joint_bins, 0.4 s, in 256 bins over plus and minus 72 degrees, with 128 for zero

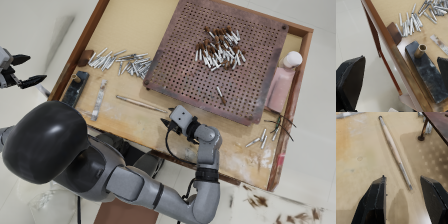R joints -11 -79 7 -15 53 9 62, 225 -132 45, 13 86 -50, 99 -16 -2, 37. L joints 40 64 106 -36 -62 84 -57, 162 285 139, 77 -29 -57, -34 -94 1, 80. Camera 87 -193 749, 21 9 -97, 44 -90 1

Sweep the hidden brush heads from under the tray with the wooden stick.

126 130 130 126 126 129 127 122 128 128 128 128 128 128 128 255
